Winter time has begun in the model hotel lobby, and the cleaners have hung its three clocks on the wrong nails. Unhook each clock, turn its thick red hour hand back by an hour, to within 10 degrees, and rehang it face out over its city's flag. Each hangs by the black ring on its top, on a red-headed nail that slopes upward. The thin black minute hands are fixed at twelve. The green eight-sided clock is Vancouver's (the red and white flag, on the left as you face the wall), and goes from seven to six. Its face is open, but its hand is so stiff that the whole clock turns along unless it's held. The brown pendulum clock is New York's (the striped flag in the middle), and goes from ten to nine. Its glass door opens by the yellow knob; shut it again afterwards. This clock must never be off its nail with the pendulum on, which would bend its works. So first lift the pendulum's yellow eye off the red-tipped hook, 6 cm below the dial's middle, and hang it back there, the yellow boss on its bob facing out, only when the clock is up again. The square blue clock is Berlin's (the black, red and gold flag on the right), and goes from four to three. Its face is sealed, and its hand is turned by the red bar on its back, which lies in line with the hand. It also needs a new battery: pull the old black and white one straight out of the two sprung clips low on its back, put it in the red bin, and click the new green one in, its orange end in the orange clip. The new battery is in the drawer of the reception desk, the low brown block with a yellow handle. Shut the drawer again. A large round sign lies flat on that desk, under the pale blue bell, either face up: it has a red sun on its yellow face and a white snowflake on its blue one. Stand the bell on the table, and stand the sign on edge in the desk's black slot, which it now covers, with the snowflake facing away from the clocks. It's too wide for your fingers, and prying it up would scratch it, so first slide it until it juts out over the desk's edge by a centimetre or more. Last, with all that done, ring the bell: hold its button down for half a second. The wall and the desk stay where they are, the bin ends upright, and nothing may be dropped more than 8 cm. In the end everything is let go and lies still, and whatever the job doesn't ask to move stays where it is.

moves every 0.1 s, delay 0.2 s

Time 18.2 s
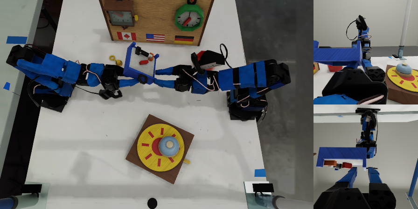C568 R499618315400502508508501600019 L488620314600500492508502600006

R494502499500499500500
R488504498
R490504495499498499494
R494501492499497499494
R497500494499498500483
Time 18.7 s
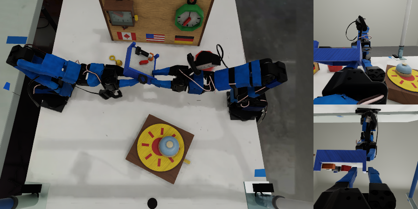C568 R496619315400502508508500600018 L488620314600500492508502600006

R499500497500499500486
R500501499500500500494
R500500500499500500495
R500501500499500499495
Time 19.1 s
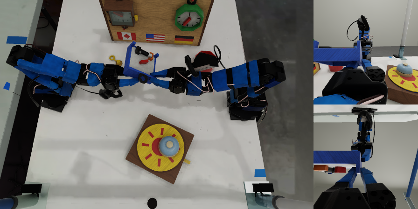C568 R495619313400502505505500600006 L488620314600500492508502600006

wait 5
L500500500500500500514
L500499500500500500514
L500500500500500500511
hold
hold
hold
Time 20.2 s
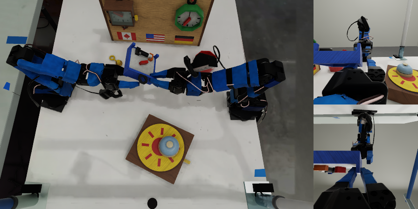C568 R495620313400503505505500600006 L488619314600500492508502600018

hold
L493505505500498500500
L487512510500496501500
R520516502500501490495 L478511503497499510500
R540532504499503480495 L470510495495503520500
R519543503498502473495 L474499492492503525500
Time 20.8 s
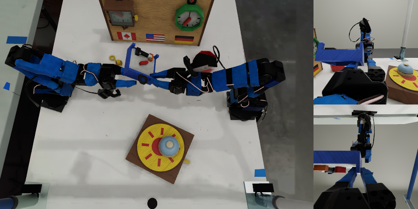C568 R496621313400506505505501600006 L485620316600499494506502600018

R498526503499501483495 L486497493494502519500
R487523503499501484495 L486484492493502520500
R467526504498501482495 L490491494495501516500
R453531505498501481495 L497493497498501503500
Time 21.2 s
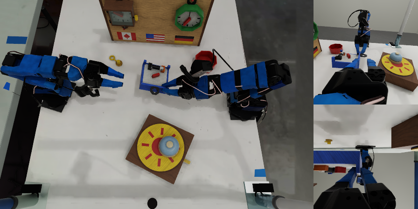C568 R503636313408538505506501600006 L476620313595529490506513599018

R462522504499501492495 L499502499
R474522503500500497495 L499503499
R489519502 L500503499
R495509502 L500503499
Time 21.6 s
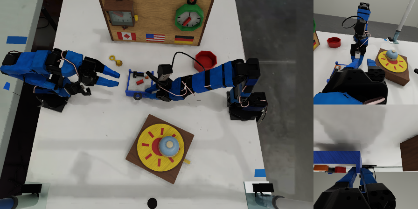C568 R490649314420559505507501600006 L474617312593535488506517598018

R499506501 L500503500
R500504501
R501504501
R501505502
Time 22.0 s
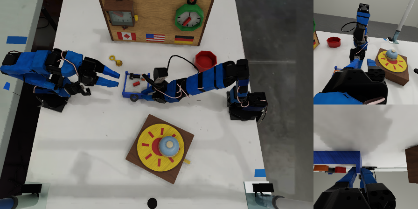C568 R487651314418557505507501600006 L474617312593535488506517598018

R501505501
R501504501
R502504501
R501504501
R501503501
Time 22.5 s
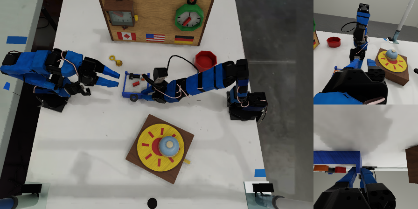C568 R487651314417556505507501600006 L474617312593535488506517598018

R501503501
hold
hold
L504513509499495515500
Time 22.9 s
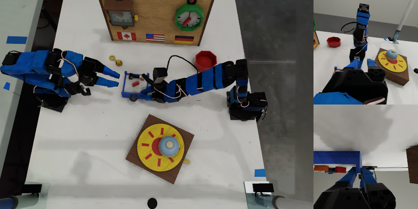C568 R487651314417556505507501600006 L474617312593535488506517598018

L509526518499489530500
L511526520498487533500
L511524518497488532500
L511523518497488532500
L510523518496488532500
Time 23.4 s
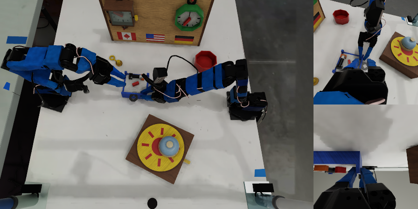C568 R487651314417556505507501600006 L477629318570571498485517597018

L511524518496488531500
L512525517496488531500
L509524512497492521500
L507523508499495510500
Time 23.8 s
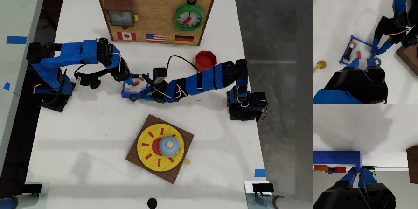C568 R487651314417556505507501600006 L480641325526597501462509592018

L503513505499497505500
L501502502
L501497502
hold
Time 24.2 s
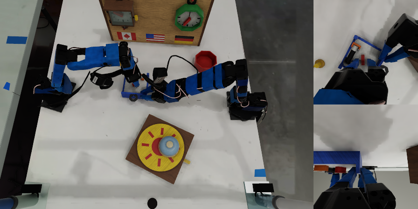C568 R487651314417556505507501600006 L482649328509600500455504589018

hold
hold
hold
hold
L500507500
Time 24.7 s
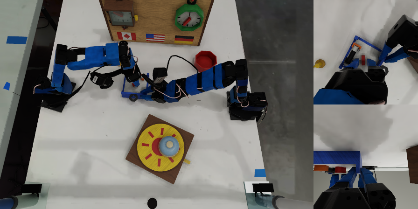C568 R487651314417556505507501600006 L482649328509600500455504589018

L500514500
L501512496500501500495
L502508492500501500495
L502505494500501500484
L500503496500502500486
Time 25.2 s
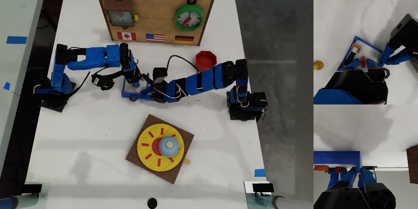C568 R487651314417556505507501600006 L482652328510600500454505589016

L500502498500501500493
L500502499500501500493
L500502499500501500493
L500501498501508499493
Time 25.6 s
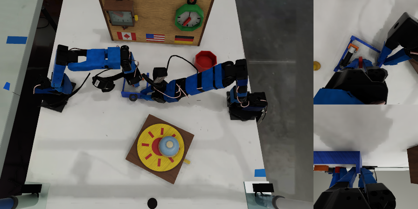C568 R487651315417556505507501600006 L483653327510599500455505589008

L500499498501516499493
L499500498502518500493
L499500498502518500493
L499500499502519500493
L498500499502519500493
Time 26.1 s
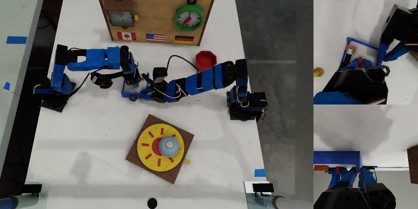C568 R487651315417556505507501600006 L482653326510599500473503596008

L499500499502518499493
L498501499502518500493
L499501500501511500494
L500500500500503500493
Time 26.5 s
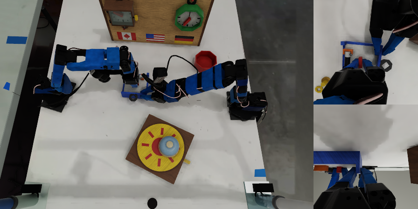C568 R487651315417556505507501600006 L481653326510600500499500600008

hold
hold
R500499500500500500514 L500500500500501500514
R501500500500500500514 L500500500500501500510
R500499499500500500511 L500500500500500500508
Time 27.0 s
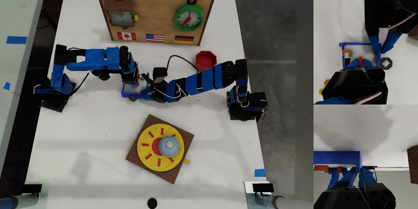C568 R487651315417556505507501600007 L481653326510600500505499600008

R499497498
R499497499
R499497499
R499498499
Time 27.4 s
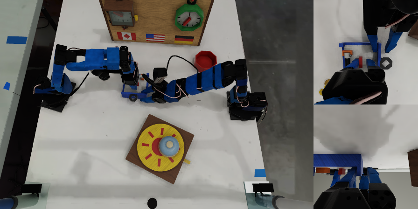C568 R487652315418557505507501600018 L481653326510600500505499600017

R504493501500500499500 L500489504500499499500
R509486503500501498500 L500479507500497499500
R516481499491506498500 L497477512500484489500
R522480494481512498500 L495478516499471479500
R523485492474517497505 L490483516497467479500
R523491492471520496505 L490483515496468479500
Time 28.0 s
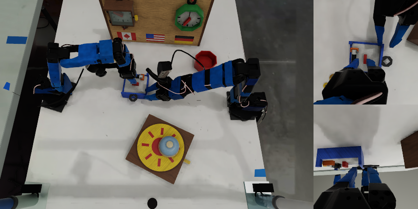C568 R492646315420559505514510598018 L481645329521598502491500600017

R524493491470520495506 L490482515495469477500
R524492491470521495500 L490482516493469476500
R523492491471521495500 L490482516492470476500
R523492491471522494500 L490482516491471475500
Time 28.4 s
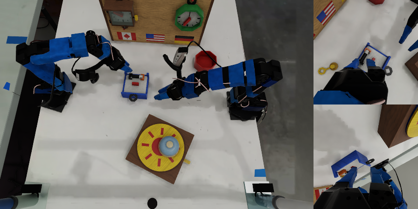C568 R501640312424565503544548576024 L477637336550586513449517584017

R523492491472522494500 L490481516491473474500
R524491491472523494500 L490480516490474472500
R523490491473522493500 L491481516489476471500
R522489491474522493500 L490481516489477471500
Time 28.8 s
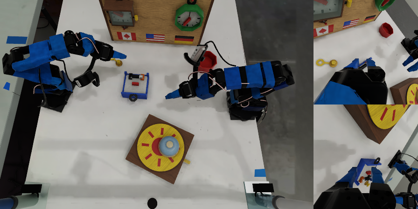C568 R511636309430571498568567530025 L474628343571565528433551554017

R523489491474523493500 L490480517489479469500
R523488491475524493500 L490479517489480468500
R523487490475524492500 L489480517488482467500
R524487490476524491500 L489479517489485466500
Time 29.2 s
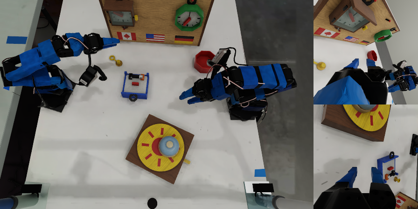C568 R521633307439579493578558477025 L470619350582535545452584523017

R514491494486513496500 L493481523492486469500
R502496498497502501500 L496483528493488472500
R499498499 L502493529495491485500
R499498499 L508499527499493497500
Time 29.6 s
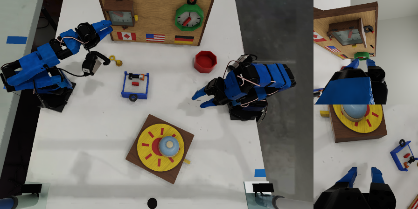C568 R528630304445583489572541444025 L466609359580501560495600504017

R500498499 L506498515500497499500
R500498499 L501497504
R499498499 L499497501
L499497501
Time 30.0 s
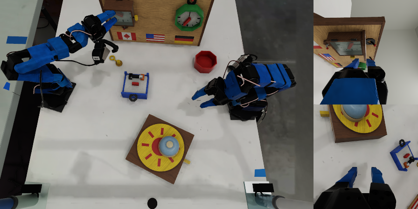C568 R528630304445583489572541444025 L468610367575499566501600500017

L499497501
L500497501
L500497501
hold
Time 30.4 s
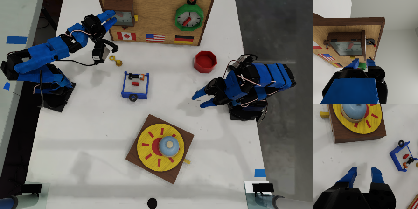C568 R528629304444582489572541444025 L468609367575499566501600501017

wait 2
L502500505500499500500
L505500510
L506501513500498500500
L505500513500498500500
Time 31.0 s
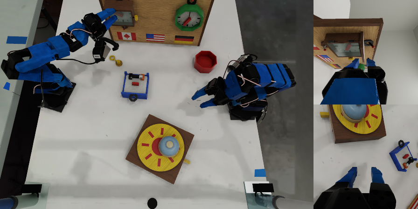C568 R528629304444582488572541444025 L468609369574498567502600501017

L503498509
L503496505499499501500
L501499503499500501484
L500501501499500501484
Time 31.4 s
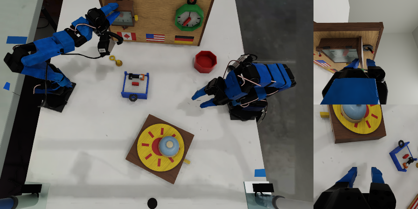C568 R528629304444582488572541444025 L470608373573496569503600502017

L500501501499500501492
L500501501499500501495
L500501501499500501495
L500501501499500501495
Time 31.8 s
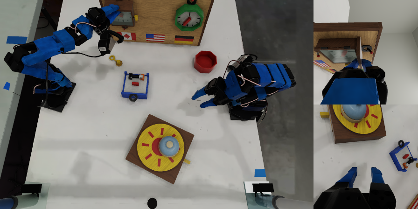C568 R528629304444582488572541444025 L470607373572497569503600501006

L501496498501501500496
L502491496502502499496
L502489496
L501489496
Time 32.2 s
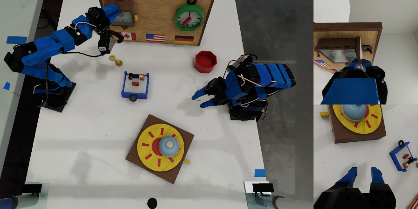C568 R528629304444582488572541444025 L470607373573498569502600500006

L501490497
L501491497502501497496
L501492498502501498496
L501493498
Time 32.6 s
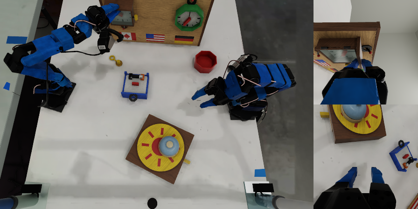C568 R528629304444582488572541444025 L471606373573500569501600499006

L500494497
L500494497
L500495498
L501497499
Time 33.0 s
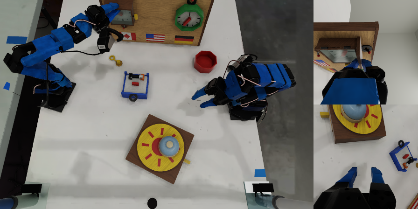C568 R528629304444582488572541444025 L471606373573499569502600500006

L501498498
L500498499
hold
hold
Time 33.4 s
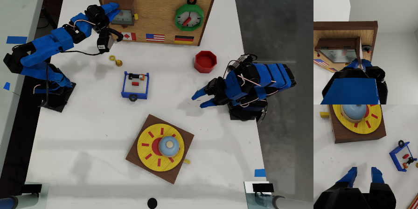C568 R528629304444582488572541444025 L471605373573499568502600500006

hold
L497499501501499500496
L495498502
L497496494501501500496
L499494487501504500496
L498496480499506500496
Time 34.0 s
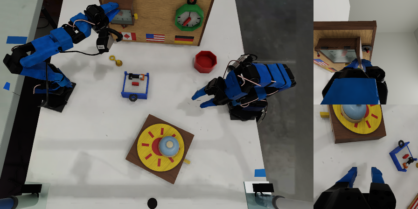C568 R528629304444582488572541444025 L470604372573498568502600500006

L497498476498507500496
L513511478483511498496
L528526482467513498496
L535530482462511500496
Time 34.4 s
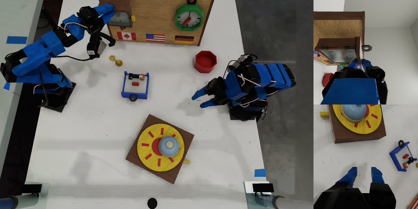C568 R528629304444582488572541444025 L470601364579496562506600498006

L535527483462508500496
L535527480461505503496
L534528477462503505496
L535529472463501507496
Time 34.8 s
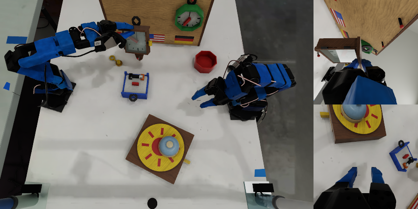C568 R528629304444582488572541444025 L484612356587524543504583444006

L534531469463498510496
L532537468465496512496
L530540468469493512496
L525546469473493514496
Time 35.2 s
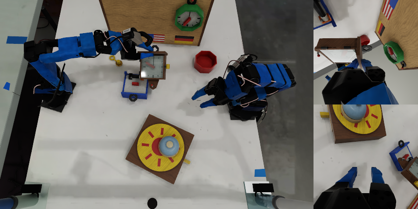C568 R528629304444582488572541444025 L499625344583551522499540408006

L521546470478492513496
L512541481487494509496
L506535490494497505496
L502526497497498503496
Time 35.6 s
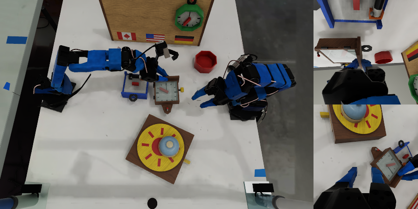C568 R528629304444582488572541444025 L509642331571570507505505400006

L500518499
L500510499
L498509499
L497508500
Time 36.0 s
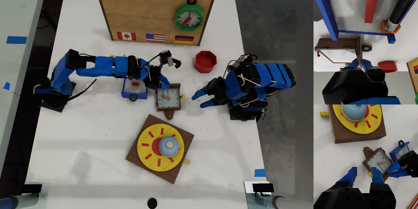C568 R528629304444582488572541444025 L510650330570571506507501400006

L497507499
L498506499
L499506499
L498505499
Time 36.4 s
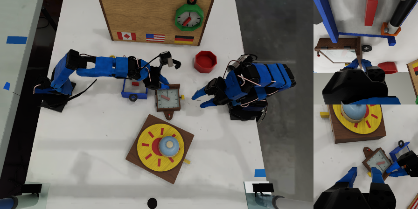C568 R528629304444582488572541444025 L510650330569572506507501400006

L498504500
L499503500
L499503500
L499502500
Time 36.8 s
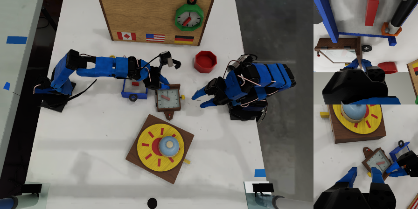C568 R528629304444582488572541444025 L510650329570572506508501400006

hold
L499502500
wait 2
R495510509499511490500 L500501500500500500514
R490519517498522481500 L500500500500500500514
R490519519495528480500 L497494497500501501512
R492515516494529483500 L494488494499501502500
R494514515494530484500 L485478494500501499500
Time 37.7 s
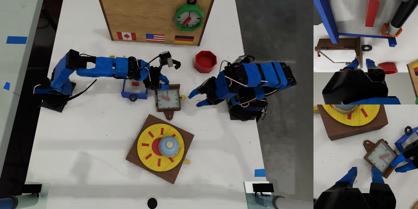C568 R526634308458591495566527430025 L510651329569572506508501400017

R495514515495530484500 L477473494500502496500
R496515516495531484500 L465476490500503492500
R497515516496531485500 L456482486500505489500
R497519512498523489500 L450485484500506488500
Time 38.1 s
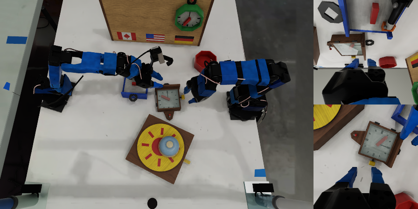C568 R523641314480598501535508407025 L502641326572569504505500400019

R498524508499515493500 L449484484500507488500
R499515505499509496500 L449485484499508489500
R501505503500504498500 L451487485499509490500
R502501502 L472495492499505496500
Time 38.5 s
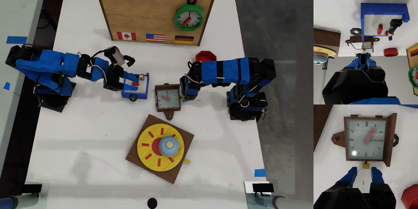C568 R521648318494600501508502400025 L483633319584554497496500400019

R502501502 L493501498
R501501502
R502501502
R501501502
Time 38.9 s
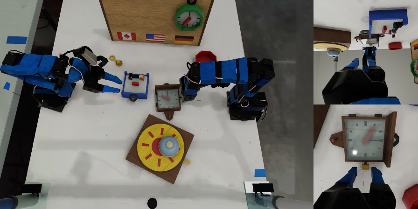C568 R521648318494600501507502400025 L473629316588546491490500401019

hold
hold
hold
hold
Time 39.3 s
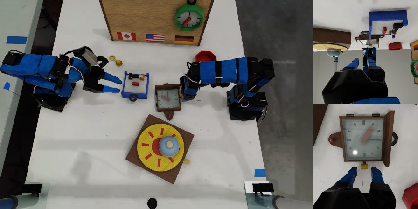C568 R521648319494600502506502400025 L473630316588547491490499401019

R500507501
R500514502500499500500
R501512504500498499495
R501507505500498499495
R500503504500499500495
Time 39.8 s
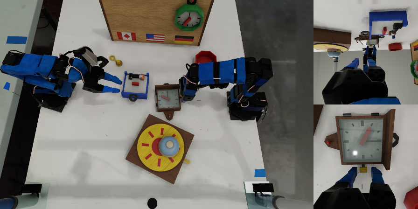C568 R521652319494600502505502400024 L473630316587548491490499401019

R501501501500499500495
R501501500500499500495
R500501500500498500495
R500500500500498500495
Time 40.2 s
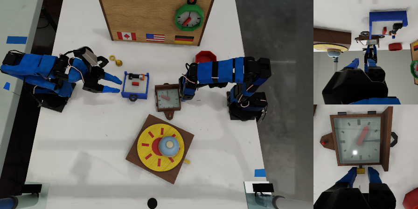C568 R521653320495600502504502400018 L473630316587548491490499401019

R500500500500499500495
R500500500500499500495
R500500500500499500495
R500500500500500500495
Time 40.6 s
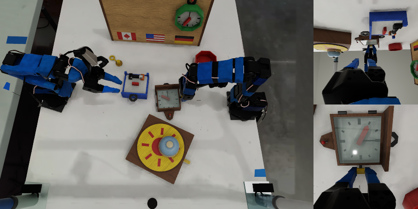C568 R521653320495600502505502400014 L473630316587548491490499401019

R499490498501499505509
R498479497501498510500
R494475498501499512500
R492475499501500511500
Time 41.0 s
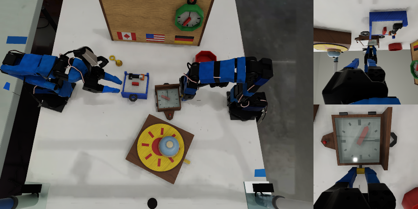C568 R521650321490599502506503400014 L473630316587548491490499401019

R490476498501500511500
R488476498501500512500
R485478497501499512500
R484479497500500511500
